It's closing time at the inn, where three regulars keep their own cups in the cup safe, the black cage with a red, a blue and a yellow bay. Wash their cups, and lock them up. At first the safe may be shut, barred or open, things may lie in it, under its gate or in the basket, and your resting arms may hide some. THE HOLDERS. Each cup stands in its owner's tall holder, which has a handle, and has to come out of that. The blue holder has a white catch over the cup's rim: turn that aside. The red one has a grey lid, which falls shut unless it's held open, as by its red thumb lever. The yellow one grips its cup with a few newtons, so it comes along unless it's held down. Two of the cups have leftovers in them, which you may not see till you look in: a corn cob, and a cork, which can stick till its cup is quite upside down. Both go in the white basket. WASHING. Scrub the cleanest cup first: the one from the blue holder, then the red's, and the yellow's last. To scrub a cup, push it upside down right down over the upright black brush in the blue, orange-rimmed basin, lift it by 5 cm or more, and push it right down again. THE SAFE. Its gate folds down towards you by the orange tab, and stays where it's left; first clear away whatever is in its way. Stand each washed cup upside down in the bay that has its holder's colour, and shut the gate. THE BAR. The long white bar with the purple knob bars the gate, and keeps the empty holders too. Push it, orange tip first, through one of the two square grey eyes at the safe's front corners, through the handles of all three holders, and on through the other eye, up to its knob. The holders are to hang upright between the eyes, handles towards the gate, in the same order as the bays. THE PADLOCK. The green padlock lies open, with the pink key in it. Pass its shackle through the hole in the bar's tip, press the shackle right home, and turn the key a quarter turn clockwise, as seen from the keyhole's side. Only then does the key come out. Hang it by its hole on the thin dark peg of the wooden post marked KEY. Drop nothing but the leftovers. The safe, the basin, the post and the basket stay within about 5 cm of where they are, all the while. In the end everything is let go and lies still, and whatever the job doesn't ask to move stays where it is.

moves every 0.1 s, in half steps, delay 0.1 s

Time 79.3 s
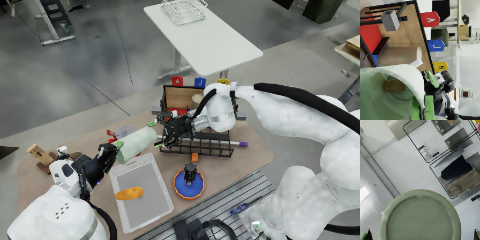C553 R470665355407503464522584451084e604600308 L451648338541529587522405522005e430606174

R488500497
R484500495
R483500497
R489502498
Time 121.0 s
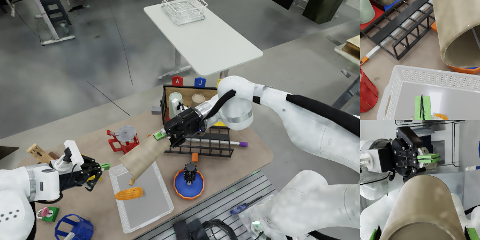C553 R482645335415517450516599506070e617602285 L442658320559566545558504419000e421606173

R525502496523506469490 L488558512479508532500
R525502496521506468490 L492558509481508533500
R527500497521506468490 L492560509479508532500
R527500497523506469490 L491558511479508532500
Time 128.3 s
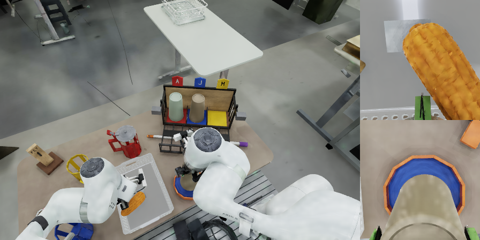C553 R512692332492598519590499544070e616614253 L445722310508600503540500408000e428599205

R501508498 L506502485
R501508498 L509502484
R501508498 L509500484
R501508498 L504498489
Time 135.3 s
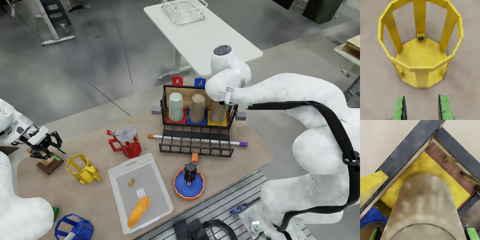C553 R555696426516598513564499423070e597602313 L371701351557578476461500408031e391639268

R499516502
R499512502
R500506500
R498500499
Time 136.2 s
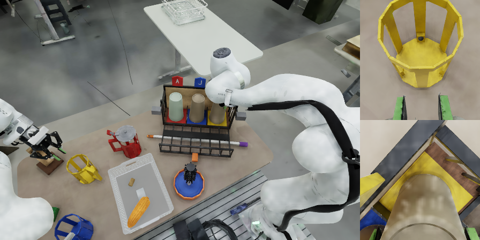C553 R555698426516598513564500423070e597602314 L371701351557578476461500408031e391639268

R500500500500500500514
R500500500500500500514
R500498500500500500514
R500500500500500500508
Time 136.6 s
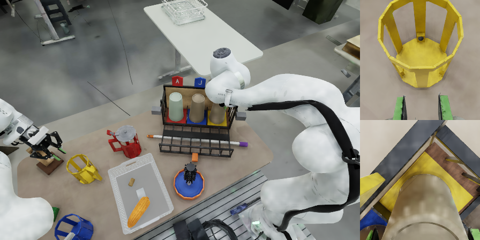C553 R555698426516598513564499423079e597602314 L371701351557578476461500408031e391639268

R497480501
R497464498
R488438484500498500500
R483426474497494501500
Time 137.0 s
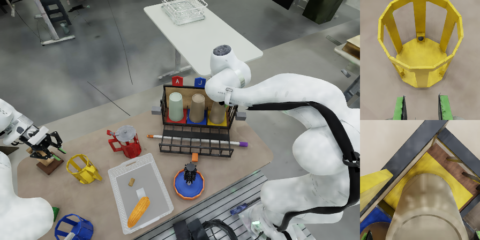C553 R554691426516598514564501424083e596601311 L371701351557578476461500408031e391639268

R475440460497488501465
R471462451496482502465
R467488441498476503467
R467492437500474504477
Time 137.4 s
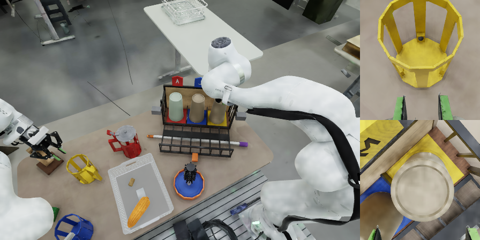C553 R547682417513598515574501433062e594601301 L371701351557578476461500408031e391639268

R465496438500474504486
R465496438500474504495
R465496440498474503500
R467498437498474503500
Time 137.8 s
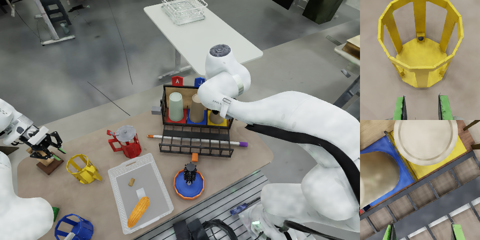C553 R540680404507598518586503448048e594601289 L371701351557578476461500408031e391639268

R469504438498478503500
R473510438497482501500
R476518438497486498500
R475526435495488497500
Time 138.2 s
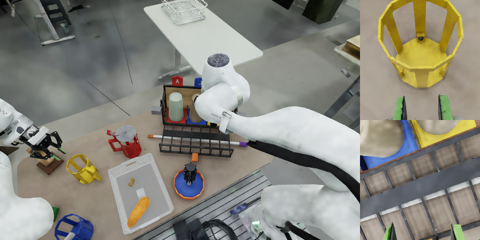C553 R533681391504598517592503461048e595603280 L371701351557578476461500408031e391639268

R477528436493488496500
R477526436493490496500
R479524437495490497500
R479526437496490495500
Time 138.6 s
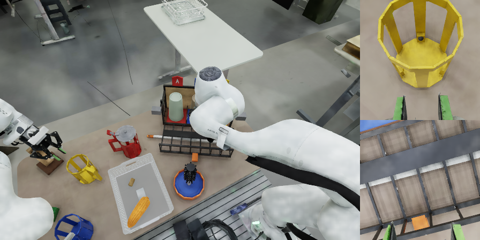C553 R528686379506599514595499469048e596604275 L371701351557578476461500408031e391639268

R479530437496490495500
R477530440495490497500
R483540453496490500500
R486550464496488500500
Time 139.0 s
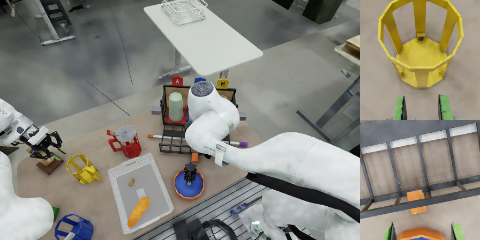C553 R524692368507599512597496475048e598605272 L371701351557578476461500408031e391639268

R490562478496488502500
R490558485497488505500
R494544490498492503500
R494536490499494502500
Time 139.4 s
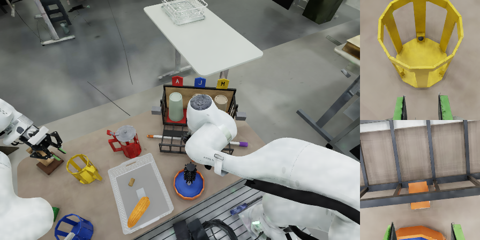C553 R522704363504599511599498484048e598604273 L371701351557578476461500408031e391639268

R492530491499494502500
R495530493496494502500e504494516
R499524495496494502500e504494514
R499518495
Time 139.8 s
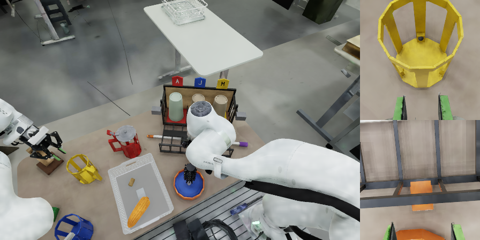C553 R521708362503599510599499488048e598604274 L371701351557578476461500408031e391639268

R500514496
R497514494500496500500
R497516494
R499518495
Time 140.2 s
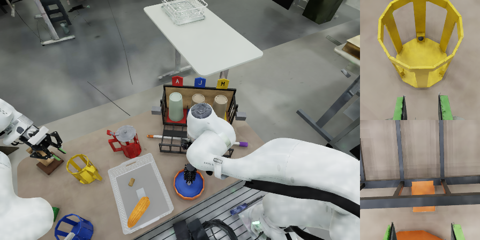C553 R520711361502599510600499490048e598603276 L371701351557578476461500408031e391639268

R499514495499498502500
R498508496
R499506497
hold
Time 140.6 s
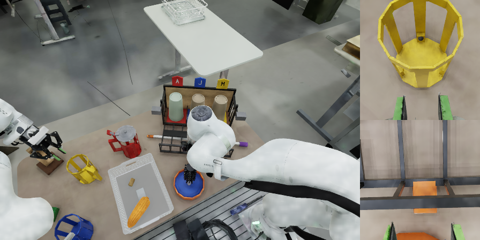C553 R520713361501599510600500491048e598603277 L371701351557578476461500408031e391639268

hold
R501510498
R503520499
R501540503
R501552505
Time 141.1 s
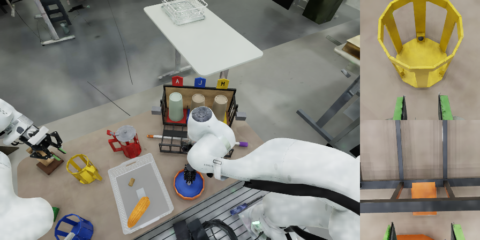C553 R520716361501600510600500491048e597603278 L371701351557578476461500408031e391639268

R500558507
R501556505
R500544504
R502534504
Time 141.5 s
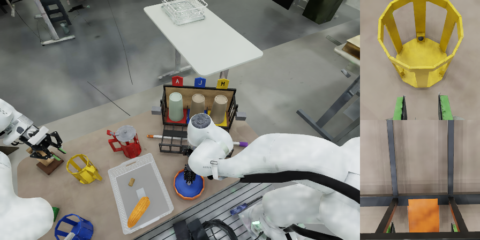C553 R520728362501600509600500491048e594602286 L371701351557578476461500408031e391639268

R501518503
R500510500
R500504500501500498460
R502502501501500498460
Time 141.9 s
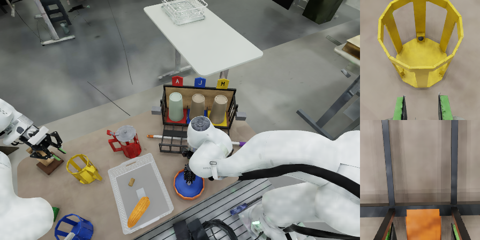C553 R520730363501600510600500491047e593601289 L371701351557578476461500408031e391639268

R500502500500500500460
R500502500498500499464
R501502498498500499470
R501502498498500499470
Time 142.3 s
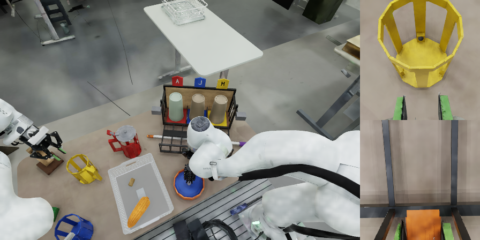C553 R520730363501599510600500491031e593601289 L371701351557578476461500408031e391639268

R500494500503500499470
R502484501
R502462504510500499490
R500444507514500499490
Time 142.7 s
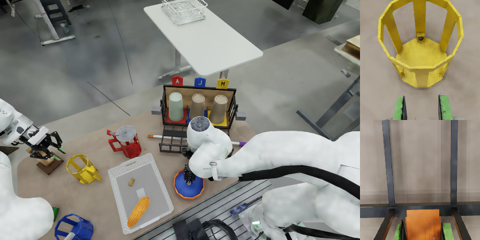C553 R520729363501599511600500491031e593602287 L371701351557578476461500408031e391639268

R502434513517500498490
R501436514514500499490
R502438520514500499490
R503434523515500497490
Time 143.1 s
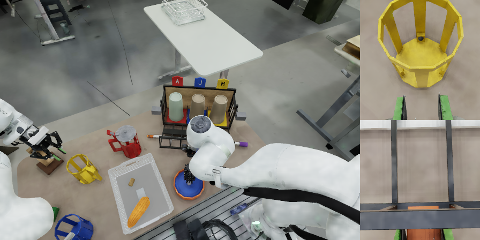C553 R520716365502597523600500491031e596604274 L371701351557578476461500408031e391639268

R502436529517500498490
R502438532516500500490
R504442537516500500490
R504442541517500498490
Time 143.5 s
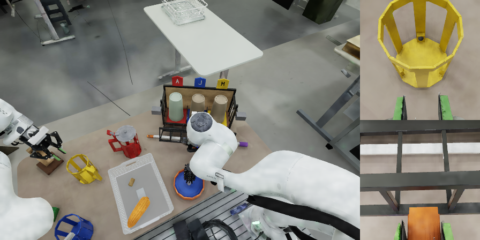C553 R521704370503594533600500491031e598606267 L371701351557578476461500408031e391639268

R503444546517500498490
R504448549517500498490
R505452551516500500490
R504456553516500500490
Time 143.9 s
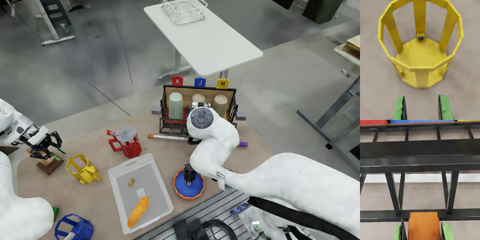C553 R522695377504591542600499491031e597608264 L371701351557578476461500408031e391639268

R504460558516500500490
R504464560517500498490
R504470560517500498490
R504476560516500500490
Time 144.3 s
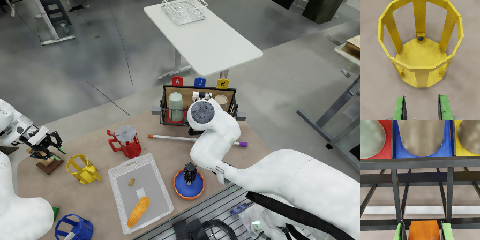C553 R523686387505586551600499491031e595608264 L371701351557578476461500408031e391639268

R500500500500500500490
R500500500500500500490
R499510481
R500496500
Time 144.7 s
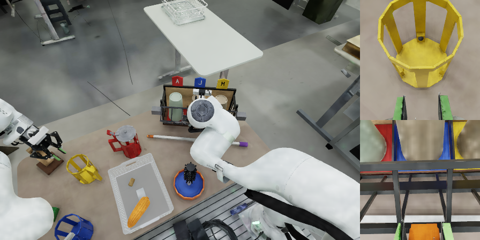C553 R523685389506585553600499491031e594608265 L371701351557578476461500408031e391639268

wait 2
R501494505497500501490
R502490513493500500490
R503484527483500502490
R504478537477500503490
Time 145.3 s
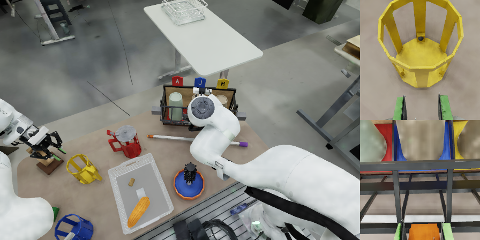C553 R523684390505586550600499491031e594607268 L371701351557578476461500408031e391639268

R505478542473500503490
R505480542474500501490
R505482542474500501490
R505484542474500501490
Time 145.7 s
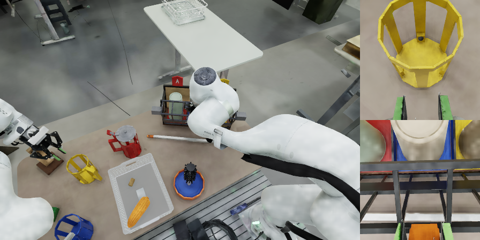C553 R524681399504594533600499492031e593602283 L371701351557578476461500408031e391639268

R504486541474500501490
R504488537478500501490
R503490527484498500490
R502492520488498500490
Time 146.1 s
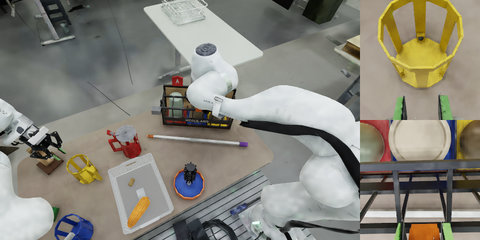C553 R524679408502599515600499492031e593601301 L371701351557578476461500408031e391639268

R502492517488498500490
R502494517490500501490
R501494514491500499490
R502494513493500500490
